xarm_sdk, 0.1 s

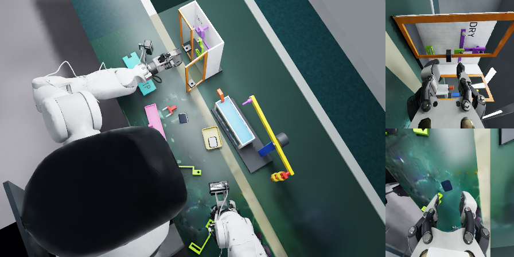R 270 -162 107, 9 24 -97, 95 -32 0, 50. L 395 478 111, 100 6 0, 0 -1 100, 39. Camera 187 -75 1213, 10 21 -97, 90 -45 0
right.set_servo_cartesian([269.6, -161.7, 106.7, 179.8, -14.8, 71.3])
right.set_gripper_position(351)
left.set_servo_cartesian([394.8, 478.4, 111.1, 90.2, -0.4, 93.6])
left.set_gripper_position(273)

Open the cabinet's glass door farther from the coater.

right.set_servo_cartesian([269.4, -161.7, 106.7, 179.8, -14.8, 71.3])
right.set_gripper_position(347)
left.set_servo_cartesian([400.7, 479.1, 111.4, 90.2, -0.4, 93.6])
left.set_gripper_position(280)
